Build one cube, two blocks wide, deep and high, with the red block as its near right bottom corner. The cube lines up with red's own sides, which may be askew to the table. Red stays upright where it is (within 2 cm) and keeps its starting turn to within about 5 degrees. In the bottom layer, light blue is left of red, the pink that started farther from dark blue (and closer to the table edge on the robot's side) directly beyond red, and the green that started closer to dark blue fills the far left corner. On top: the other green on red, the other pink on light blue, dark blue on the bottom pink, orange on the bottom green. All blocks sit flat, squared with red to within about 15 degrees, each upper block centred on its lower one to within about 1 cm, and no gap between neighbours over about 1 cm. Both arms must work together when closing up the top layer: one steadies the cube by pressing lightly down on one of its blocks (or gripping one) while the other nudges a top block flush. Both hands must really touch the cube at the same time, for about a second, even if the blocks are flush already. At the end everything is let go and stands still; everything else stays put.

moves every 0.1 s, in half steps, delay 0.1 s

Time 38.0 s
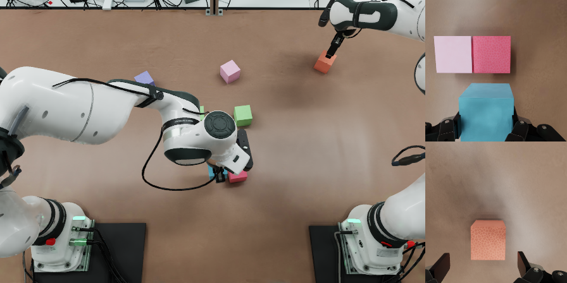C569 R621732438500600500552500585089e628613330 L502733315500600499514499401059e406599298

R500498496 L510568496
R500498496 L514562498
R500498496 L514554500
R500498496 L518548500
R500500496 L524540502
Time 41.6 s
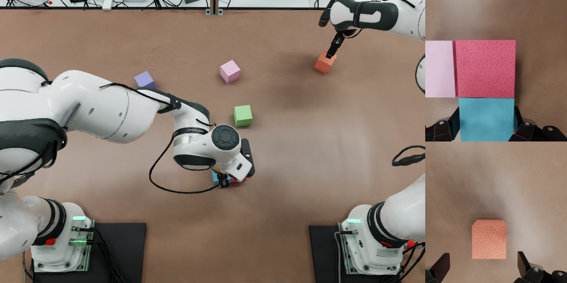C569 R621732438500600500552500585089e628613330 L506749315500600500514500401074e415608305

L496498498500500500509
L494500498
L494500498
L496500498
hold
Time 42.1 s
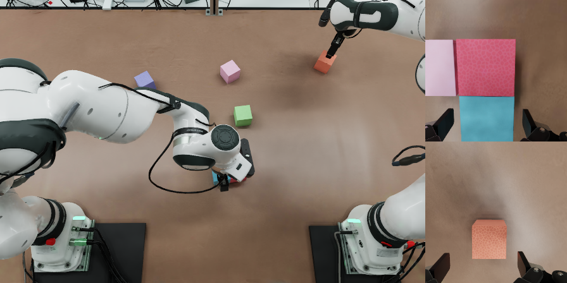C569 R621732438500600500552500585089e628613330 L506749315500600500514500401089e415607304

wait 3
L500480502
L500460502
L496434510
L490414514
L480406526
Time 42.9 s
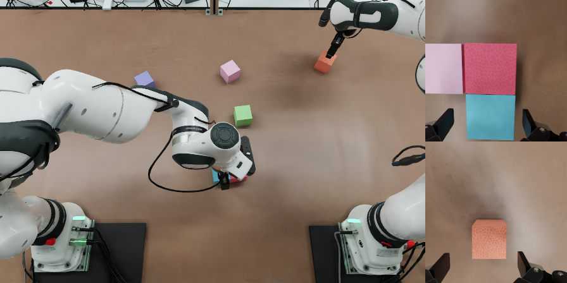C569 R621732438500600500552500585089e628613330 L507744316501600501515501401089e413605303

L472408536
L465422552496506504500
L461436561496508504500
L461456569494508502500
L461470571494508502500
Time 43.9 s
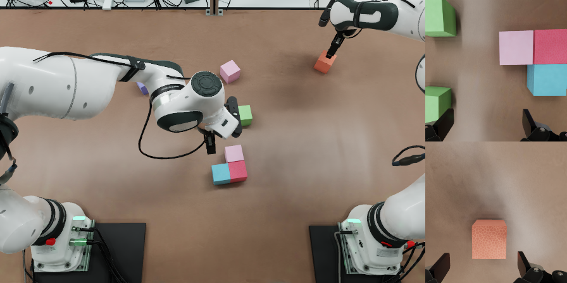C569 R621732438500600500552500585089e628613330 L495726342501600503511503401089e400597301

L473492584494508502500
L475492584492508502500
L477494584492508502500
L481500584492508500500
L485506580492506500500
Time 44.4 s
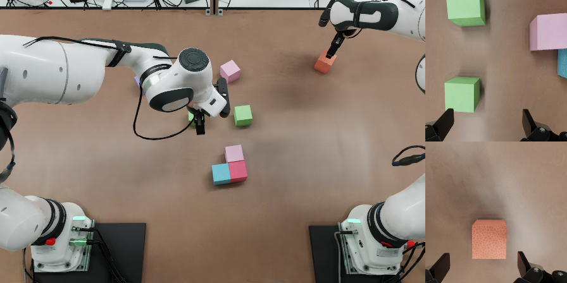C569 R621732438500600500552500585089e628613330 L487724359500600504508504400089e397597305

L495512560490506500500
L501522548490506500500
L505528540490506500500
L506532536490506500500
L506530534490506500500
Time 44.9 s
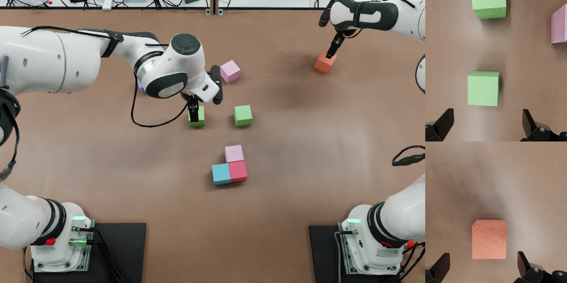C569 R621732438500600500552500585089e628613330 L483725369500600504507504400089e397599308

L508528532492506500500
L510528526492506500500
L512528522494506500500
L512530518494506500500
L512530518494508500500
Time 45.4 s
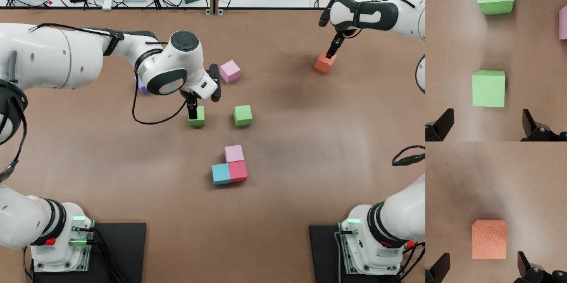C569 R621732438500600500552500585089e628613330 L481728372499600502507502400089e397601311

L512528520496508498500
L514524520496506498500
L514520520498506498500
L516516518498506498500
L516514518498506498500
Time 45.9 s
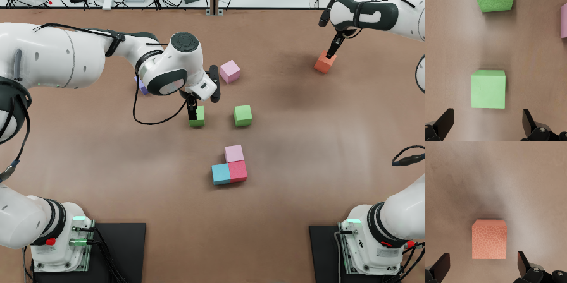C569 R621732438500600500552500585089e628613330 L481730373499600501506501400089e398602313

L516514516498506498500
L514514516498506498500
L514514516
L510512512
L508508506
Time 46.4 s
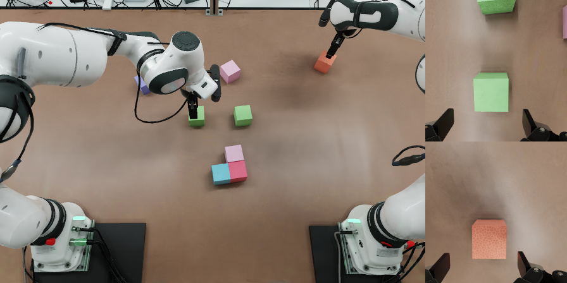C569 R621732438500600500552500585089e628613330 L482732375500600500504500400089e398603314

L504502500
L502496496
L500492494
L496492496
L494494496
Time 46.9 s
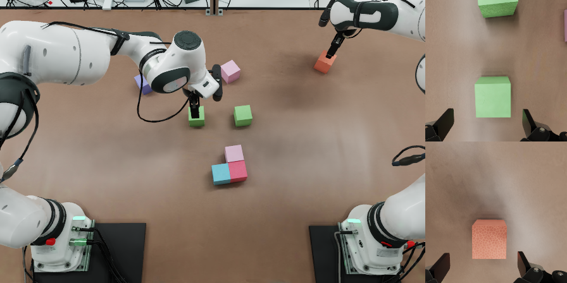C569 R621732438500600500552500585089e628613330 L484732375501600500503500400089e399604316

L492496498
L492496498
L492496498
L494496496
L494496496
L494496496
L494498494
L494500494
L494502496
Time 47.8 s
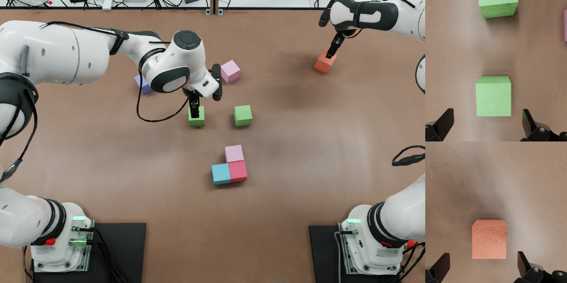C569 R621732438500600500552500585089e628613330 L483732375501600500503500400089e399604316

L496502498
L498500500
hold
hold
R504520502500504500500 L502518500500496500500
R506538506500506500500 L504536498500492500500
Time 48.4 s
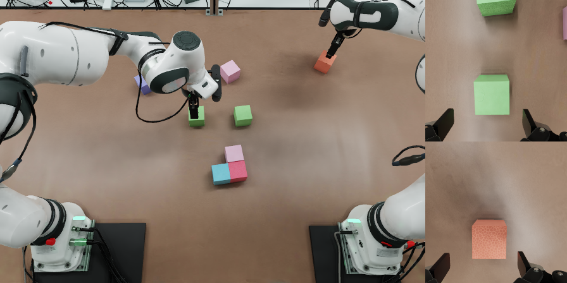C569 R621732438500600500552500585089e628613330 L483732374500600500503500400089e399604315

R506558506 L504556498500494500500
R506570508 L510568502
R504568514 L516570504
R502560516 L520568504
R502548516 L520560504
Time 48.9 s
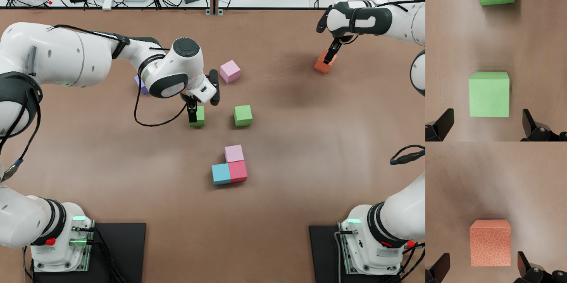C569 R621740437500600497554502584089e628616333 L481739374499600499505500400089e400606317

R502538516 L522550506
R502530516 L522540506
R502526516 L522536508
R502526514 L522534508
R502526514 L520534508
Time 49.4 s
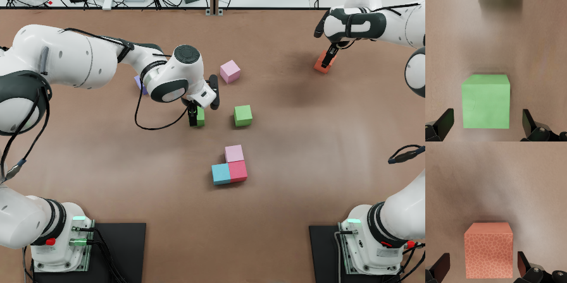C569 R621746437500600497554502584089e628619335 L481745373499600499505499400089e401608320

R502528514 L522536508
R500522514 L522532508
R500518514 L522526508
R500512514 L522522508
R500508514 L522518510
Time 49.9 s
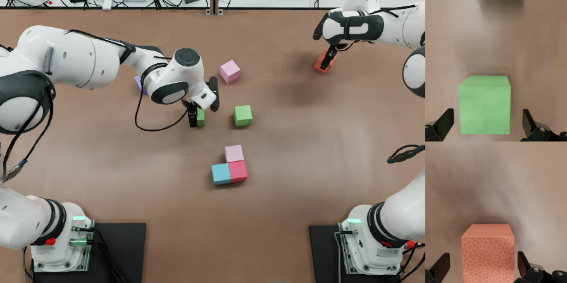C569 R621749437500600497554502584089e628620336 L480747373499600499505499400089e402610321

R500508514 L522518510
R500508514 L522518510
R500508510 L520516508
R502508506 L516512506
R502504504 L510508506
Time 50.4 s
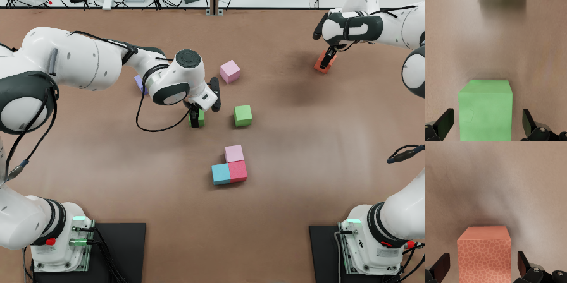C569 R621750438500600499554500584089e628621337 L483749374500600500506500400089e403611321

L504502504
hold
L498496500
L496496498
L496496498
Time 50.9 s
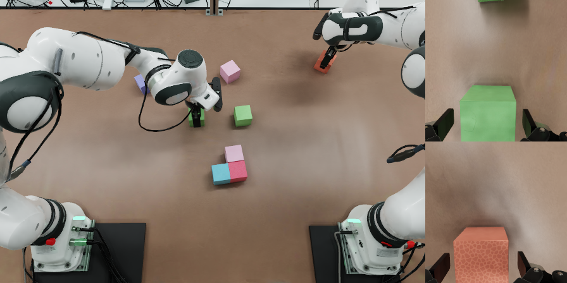C569 R622750439500600500554500584089e628621337 L484750375500600500506500400089e404612322

L496496498
L496496498
L496496498
L496496498
L496496498
R498500498500500500460 L496496498500500502460
R498500498500500500460 L496496498500500502460
R498500498500500500460 L496496498500500502460
R500500498500500500460 L496496496500500502460
R500500498500500500460 L496498496500500502460
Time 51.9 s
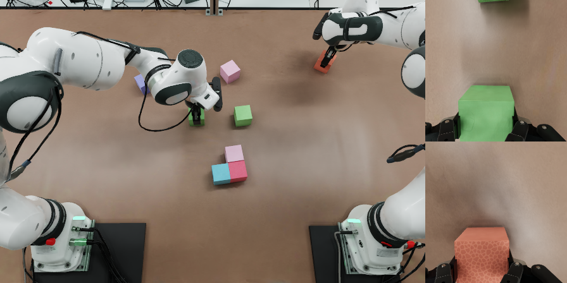C569 R621750439500600500554500584058e628621337 L484750375500600500506500400059e404612322

R500500498500500500460 L496498496498500502460
R500500498500500500460 L496500496498500502460
R500500498500500500460 L498498496
hold
hold
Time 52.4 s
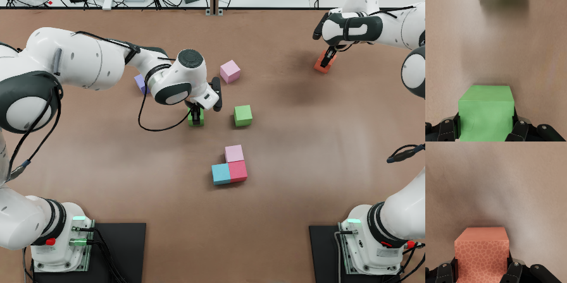C569 R621750439500600500554500584057e628621337 L483750375499600500506500400059e404611322

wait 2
R500480498 L502482496
R500462498 L502462496
R498434494 L504436492
R496410490 L506416486
R490396480 L510408474
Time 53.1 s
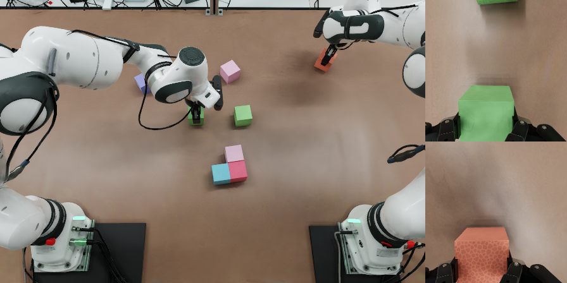C569 R621746440500600501554499584057e628620336 L484744374498600501505501400059e403609320

R484390472 L512408464
R473398458 L515422450498498496490
R467406448496504498490 L517434438498496496490
R459420437496510498490 L521450428496494496490
R453430431496514498490 L525462420496492498490
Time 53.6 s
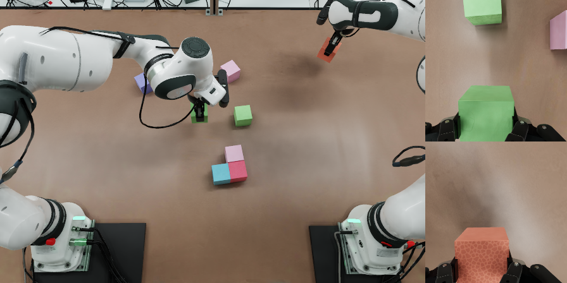C569 R617729438499600501555499584057e627611328 L488728367499600501506501400059e400602312

R449442425496516498490 L531474416496492498490
R447450421496516498490 L535482412498492498490
R445458419498516498490 L537490412498492498490
R445466417498516498490 L535496412496494498490
R465474434498510498490 L523498440496496498490
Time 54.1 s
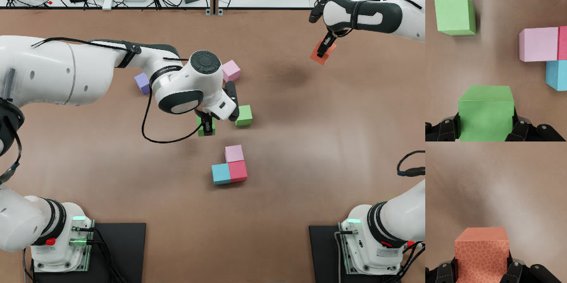C569 R604719426499600500563500578057e624603319 L495723349499600501510501400059e400599305

R469478440500510498490 L521502448496494498490
R473482448500510498490 L519506456498494498490
R473484454500510498490 L519508456498494498490
R480486464502508498490 L518508464
R484486470502506498490 L516514472
